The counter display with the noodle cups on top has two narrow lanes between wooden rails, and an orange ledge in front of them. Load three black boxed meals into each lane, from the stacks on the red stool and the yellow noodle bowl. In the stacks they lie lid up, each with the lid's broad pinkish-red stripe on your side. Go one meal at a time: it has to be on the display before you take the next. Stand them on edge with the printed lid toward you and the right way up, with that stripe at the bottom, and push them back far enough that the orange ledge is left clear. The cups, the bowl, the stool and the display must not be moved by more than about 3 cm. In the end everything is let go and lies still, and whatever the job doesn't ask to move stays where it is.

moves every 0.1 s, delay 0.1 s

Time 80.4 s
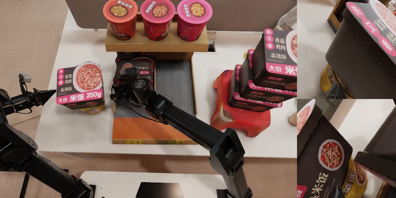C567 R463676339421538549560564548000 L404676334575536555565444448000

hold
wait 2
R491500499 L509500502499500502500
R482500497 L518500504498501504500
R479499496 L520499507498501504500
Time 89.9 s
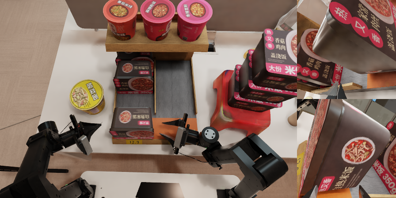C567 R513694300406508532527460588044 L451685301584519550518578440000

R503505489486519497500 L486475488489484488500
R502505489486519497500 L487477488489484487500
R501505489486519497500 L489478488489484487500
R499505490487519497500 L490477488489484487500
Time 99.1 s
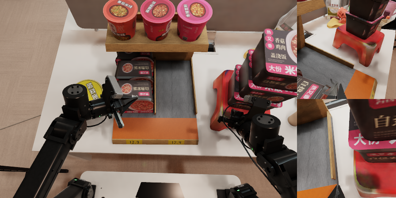C567 R577659307497562578595525484000 L492644313589526536542483411000

R509496491498495504500 L512492511499497497500
R517494490498496505500 L517491513498498496500
R524489489499497505500 L522489514497498496500
R509493493500495504500 L512491511499497497500
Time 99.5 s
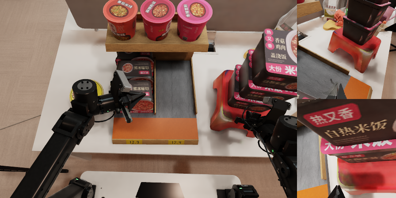C567 R588655304498563578594528480000 L499642315591525534540476412000

R508494493500494505500 L513491511499497497500
R516491492500495506500 L520490513498497496500
R522489491501496506500 L525489515497497495500
R508494495501494505500 L514490512499497496500
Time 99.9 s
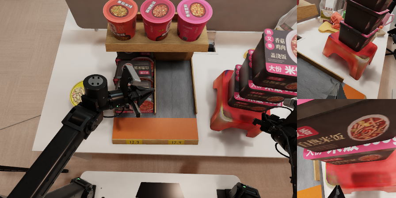C567 R597652302498563578593531478000 L505641317592523533539470413000

R507493496501494505500 L516489512499496495500
R516488496502495507500 L523487513497497494500
R522486496503496507500 L529487515496497493500
R508491498503494506500 L517489512498496496500
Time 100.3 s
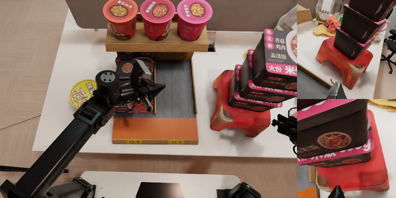C567 R609649299498562578590535475000 L516638321593520531536462415000

R507490501504493507500 L519488512498496495500
R514485503505494508500 L527486514497497493500
R520483504506495509500 L533487516495497492500
R507488503505495507500 L520489512498496494500
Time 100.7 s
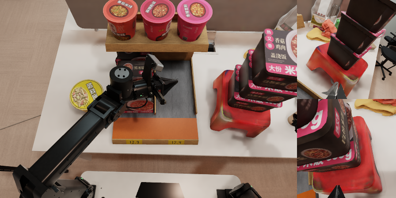C567 R619645298495561579588540475000 L526636324594516530534454418000

R504487507506494508500 L519487512498496493500
R508482512507493509500 L527485514497496492500
R514481515508493510500 L533486516495496491500
R504486510507494508500 L521489511497497494500
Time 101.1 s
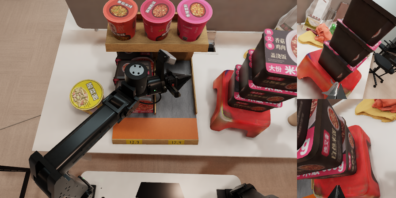C567 R627641300490558581586546478000 L537634327595511529530445422000

R500485513507494509500 L519487512498496493500
R503481518508493510500 L527484513497496491500
R507480523509492512500 L533485515495496490500
R500485515508494510500 L521489510497497493500
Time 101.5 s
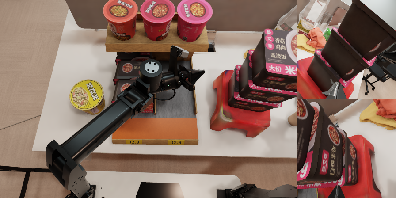C567 R633637305484553583583552483000 L548632330595506529526437426000

R496484517508493511500 L519487511497496492500
R497479524509491513500 L526484513496496489500
R499479529509490515500 L533485513494496488500
R494485519507492512500 L520489509496497492500
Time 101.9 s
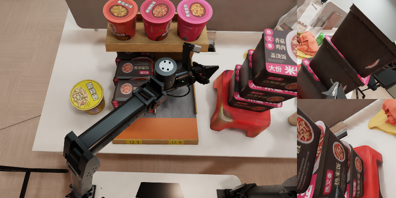C567 R637633311477547585580559489000 L557630333596500530522431431000

R490485517507492512500 L516487509496496491500
R489484519508491513500 L518484510496496490500
R490485521508490514500 L518487511495495490500
R490486517507491513500 L516490507496497492500
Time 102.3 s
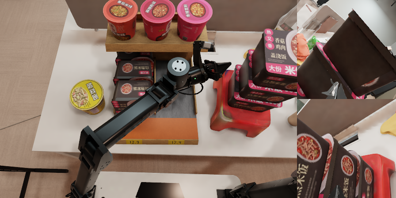C567 R639629320466539585574567499000 L568629335595493531515423438000

R489488511506493510500 L509488507498496493500
R487489509506493510500 L505488507498496493500
R487489509506493510500 L505489506498496493500
R487490508505493510500 L505490506498496493500
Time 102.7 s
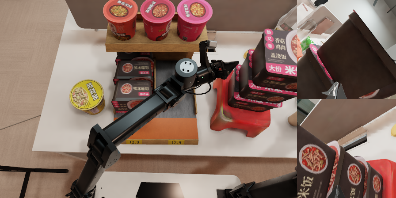C567 R638628324459534585569572505000 L573628336594489532510419442000

R487490507505493509500 L505490505498497494500
R487490507505493509500 L504489506499497494500
R487490507506493509500 L504490506499496494500
R488490506506494509500 L503491505499496494500
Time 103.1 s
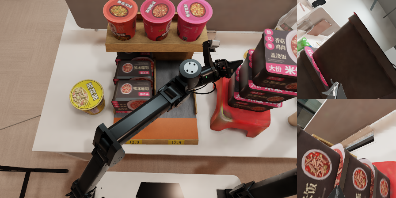C567 R637627327454531583565576508000 L576627337594486532506416446000

R489490504505495507500 L500491504500496495500
R491491503504496506500 L497490504501497496500
R491492501504496506500 L496490504502497497500
R491492501504496506500 L496491504502496497500
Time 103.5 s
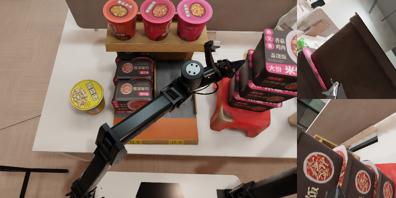C567 R637627328452529583563577510000 L578627337593484533504415447000

R491491501504496506500 L496491504502496498500
R491491501504497505500 L497493504501497498500
R492493500503497504500 L498496501
R495495500502498502500 L499497500
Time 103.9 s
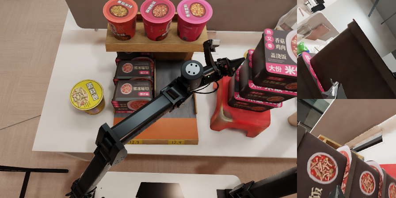C567 R635626328449525582560579513000 L577626338592482535504416447000

R497496499
hold
hold
hold
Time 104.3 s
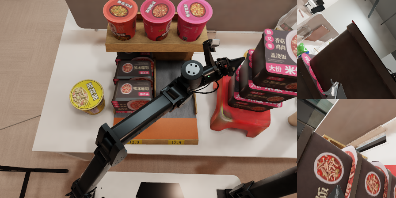C567 R634625328448523582559580515000 L577625338592482536504416446000

hold
R491500501 L509499498498501498500
R481500503 L518499496496501495500
R478497504 L522503495494501495500
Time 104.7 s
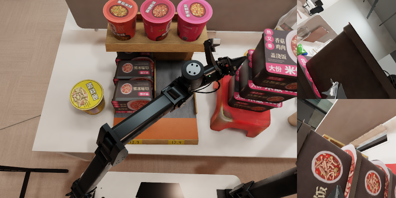C567 R632626328447523582557581514000 L578624338591479536502416446000

R482496504 L522508496494501496500
R487498503500501500500 L517508494496502499500
R489497501500500501500 L514511491497504502500
R486493500501497502500 L517514484498507503500
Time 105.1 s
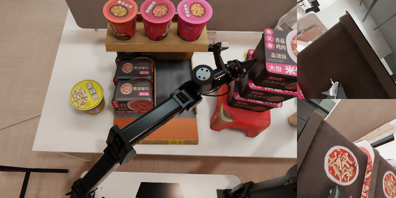C567 R626625329447522582558580516000 L585624336590476536498413450000

R480490499502494504500 L521517476498509504500
R477484498503493504500 L518509474499510503500
R474479497504493503500 L516501472500510502500
R470473495505492503500 L511492471502511501500
